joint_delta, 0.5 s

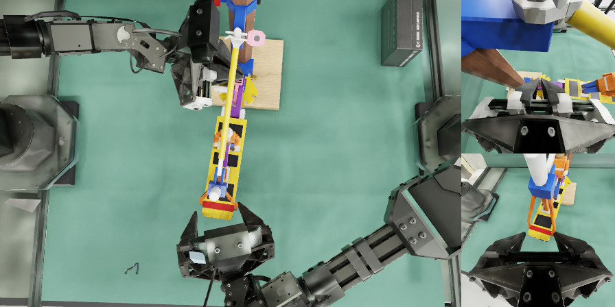R joints 33 47 -40 130 -99 -67, -145 48 139, 76 22 -61, 21 -97 -9, 74. L joints 18 -2 32 123 -18 -111, 95 16 184, -1 -79 -61, -100 2 -1, 2. Camera -154 8 795, 17 3 -98, 1 -100 -3

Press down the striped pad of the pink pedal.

R489488536503523510501 L509514506471500533499
